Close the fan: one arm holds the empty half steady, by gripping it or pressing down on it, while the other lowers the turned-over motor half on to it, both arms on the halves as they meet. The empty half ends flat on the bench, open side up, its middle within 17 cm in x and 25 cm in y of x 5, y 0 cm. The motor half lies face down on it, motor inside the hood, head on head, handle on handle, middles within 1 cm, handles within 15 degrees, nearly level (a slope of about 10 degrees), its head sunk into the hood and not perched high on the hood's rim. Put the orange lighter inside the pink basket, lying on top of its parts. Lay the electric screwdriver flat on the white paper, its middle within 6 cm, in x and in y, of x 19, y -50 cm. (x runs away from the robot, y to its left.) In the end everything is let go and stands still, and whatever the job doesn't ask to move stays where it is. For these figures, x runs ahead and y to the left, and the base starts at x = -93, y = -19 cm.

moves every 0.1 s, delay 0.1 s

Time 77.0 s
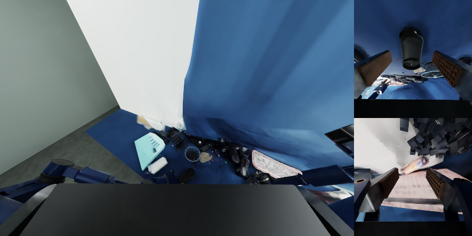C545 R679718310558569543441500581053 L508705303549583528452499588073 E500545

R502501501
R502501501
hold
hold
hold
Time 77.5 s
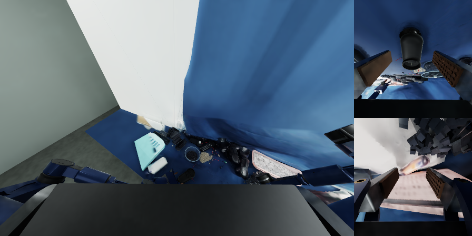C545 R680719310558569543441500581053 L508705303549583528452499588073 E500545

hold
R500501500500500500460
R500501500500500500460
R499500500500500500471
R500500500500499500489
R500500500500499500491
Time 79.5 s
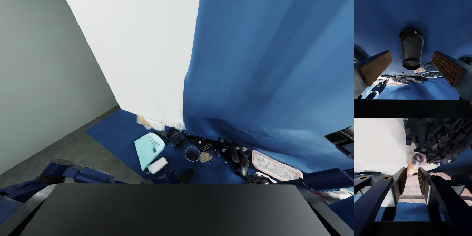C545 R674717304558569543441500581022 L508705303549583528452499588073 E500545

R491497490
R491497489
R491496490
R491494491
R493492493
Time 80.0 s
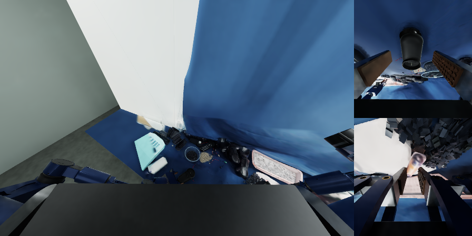C545 R669715299558569543441500581022 L508705303549583528452499588073 E500545

R495490494
R497488496
R499487498
R501486500
R501486501
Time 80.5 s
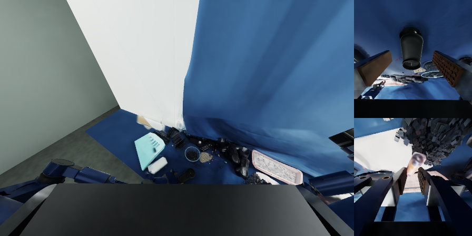C545 R666709296558570543441499581022 L508705303549583528452499588073 E500545

R501487500
R500486500
R501485501
R501486501
R501486500
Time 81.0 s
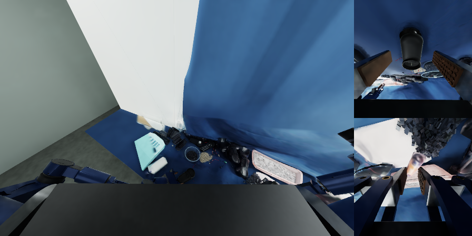C545 R666702296557570543441499581022 L508705303549583528452499588073 E500545

R500486500
R500487501
R501486501
R501492501
hold
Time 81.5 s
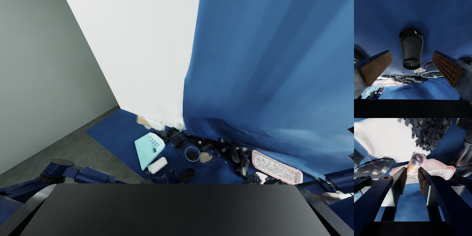C545 R666695296557570543441499581022 L508705303549583528452499588073 E500545

hold
hold
R507501506
R527505523499500499490
R549504543
R558498553
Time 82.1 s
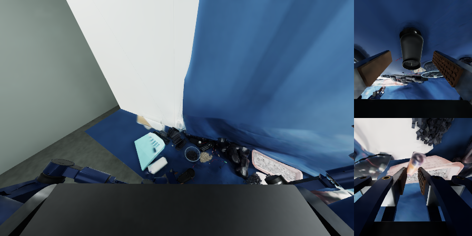C545 R674696303557570542441501580022 L508705303549583528452499588073 E500545

R557491551
R539490535502501500490
R517494515
R504498504
hold
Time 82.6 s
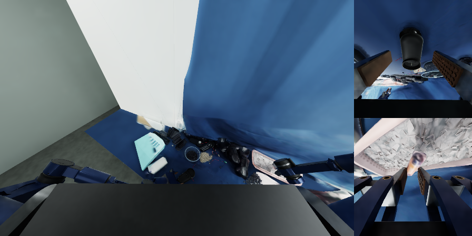C545 R694693320558569543441500581021 L508705303549583528452499588073 E500545

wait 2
R502512502
R503533505
R501536505
R498519501
R500504500
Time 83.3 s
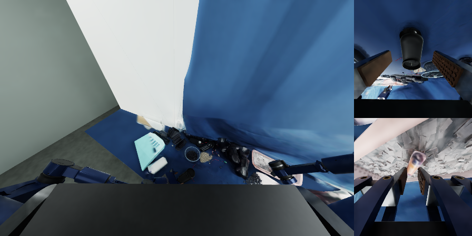C545 R695704322558569542441500581021 L508705303549583528452499588073 E500545

R500501500
hold
hold
R500500500500500500540
R500500500500500500540
R500500500500500500534
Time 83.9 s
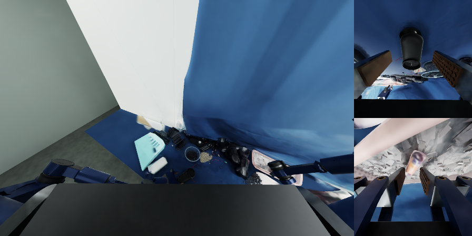C545 R694705322558570542441500581038 L508705303549583528452499588073 E500545

R500500500500500500514
hold
hold
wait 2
R498495499
R497489498
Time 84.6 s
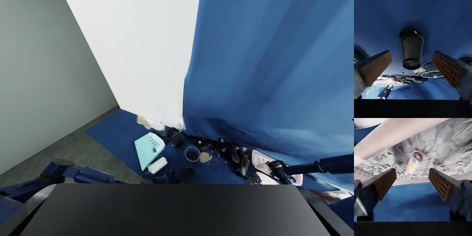C545 R694705321558570542441500581061 L508705303549583528452499588073 E500545

R497487497
R497487497
R496487497
R496487497
R496487497
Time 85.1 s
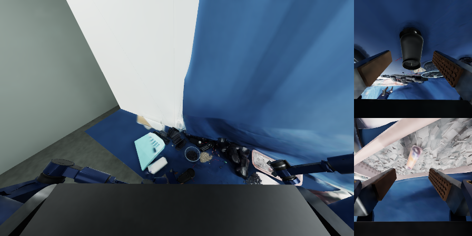C545 R692698320558570543441499581061 L508705303549583528452499588073 E500545

R497487498
R497487498
R496487497
R498493498
hold
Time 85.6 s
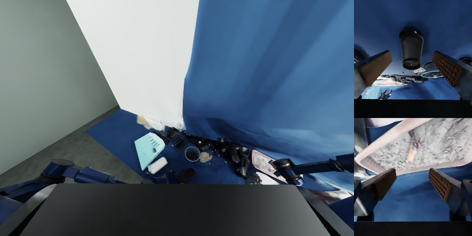C545 R690691318558570543441499581061 L508705303549583528452499588073 E500545

hold
hold
R481506497501502503500
R435518488501508509500
R385526474500514516500
R365520462498514518500
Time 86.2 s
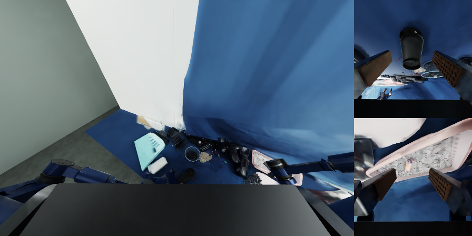C545 R672695314556574538449494586061 L508705303549583528452499588074 E500545

R375507459495510516500
R418499470495506510500
R466499489498501504500
R492500498
hold
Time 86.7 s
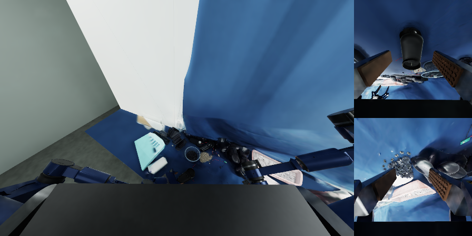C545 R629698300545585527463491592061 L508705303549583528452499588074 E500545

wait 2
R494503498
R478510490499502502500
R455517480497504505500
R438519471495504506500
R424518463494503507500
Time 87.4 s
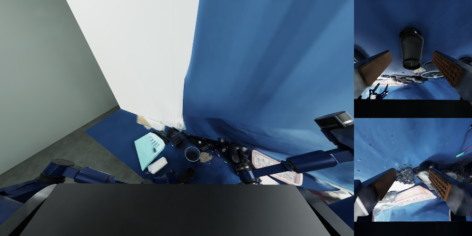C545 R617702295543587523467492594061 L508705303549583528452499588074 E500545

R418514458494503507500
R422508457494503506500
R428502458494502506500
R443498465495501505500
R466497479497501503500
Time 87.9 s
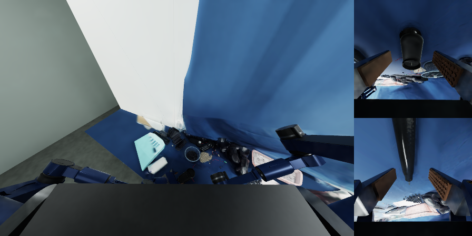C545 R579707274534593511473499596061 L508705303549583528452499588074 E500545

R486498492
R497500499
hold
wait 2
R501505500
R502510500
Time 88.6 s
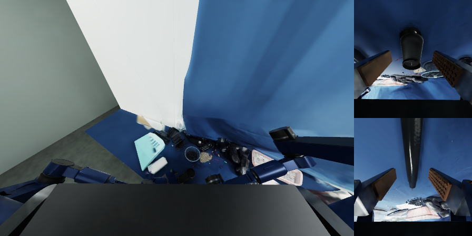C545 R573706270532594509474500596061 L508705303549583528452499588074 E500545

R502507499
R501506499
R501508500
R502508500
R501507500
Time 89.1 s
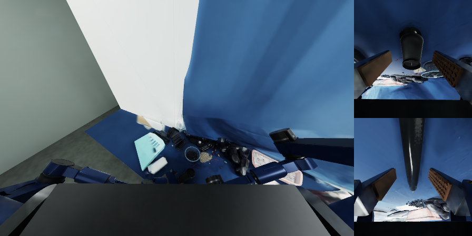C545 R575711270533594509474500597061 L508705303549583528452499588074 E500545

R500507500
R500506499
R501505499
R500505500
R500505500
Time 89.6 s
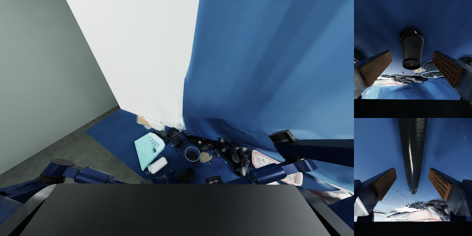C545 R575714270533594509474500597061 L508705303549583528452499588074 E500545

R500505500
R500504500
R500504500
R500503500
R500502499
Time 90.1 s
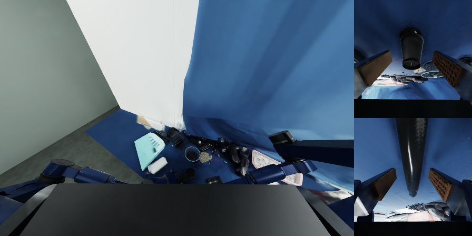C545 R575716270533594509474500597061 L508705303549583528452499588074 E500545

R500502500
R500503500
R500503500
R500502500
R500502500
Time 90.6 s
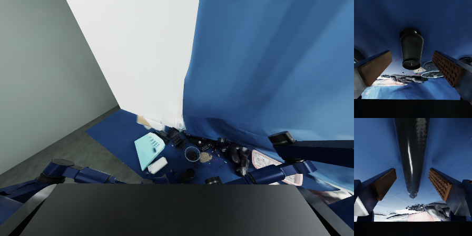C545 R575717270533594509474500597061 L508705303549583528452499588074 E500545

R500503500
R500503500
R500503499
R500503499
R500502500
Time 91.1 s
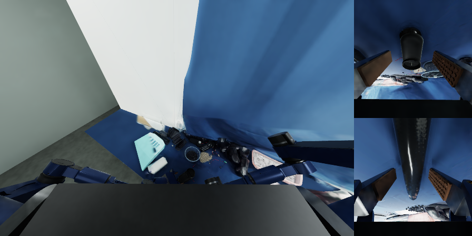C545 R575718270533594509474500597061 L508705303549583528452499588074 E500545

R500501500
hold
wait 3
R500501500500500500469
R500501500500500500469
R500500500500500500478
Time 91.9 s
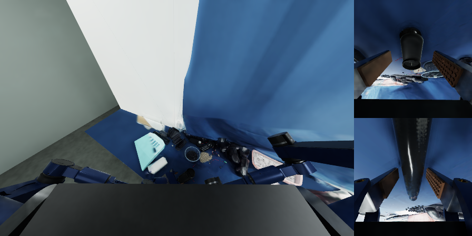C545 R575719270533594509474500597046 L508705303549583528452499588074 E500545

R500500500500500500492
R500501500500500500492
R500500500500500500492
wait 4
R500495500
R500491500
R500489501
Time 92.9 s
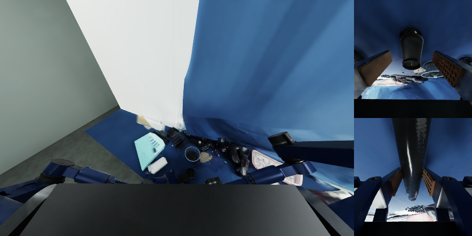C545 R574718270532594509473500596038 L508705303549583528452499588074 E500545

R500489501
R500489500
R500488500
R499488500
R499489501
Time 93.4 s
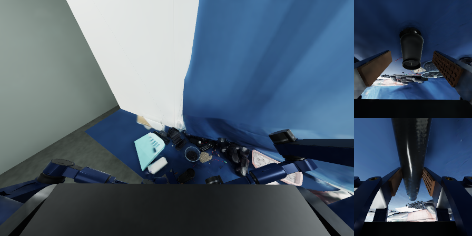C545 R574711270532594509473500596038 L508705303549583528452499588074 E500545

R500489501
R500488500
R500493500
hold
hold
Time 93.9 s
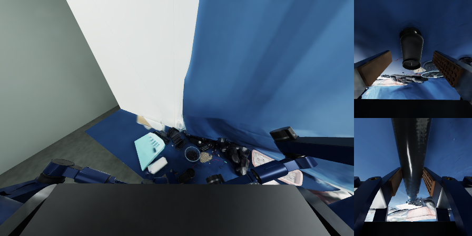C545 R574707270532594509473500596038 L508705303549583528452499588074 E500545

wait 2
R502502501501500500490
R508505504502500500490
R518508507503499500490
R528510510505498500490
R536511511506498500490
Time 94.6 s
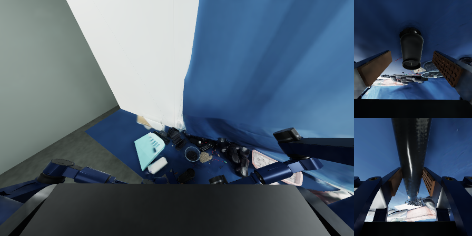C545 R579709273532594513473496596038 L508705303549583528452499588074 E500545

R543510511507496499490
R549508510508494498490
R552505508508493498490
R555500506507492498490
R553494504507490498490
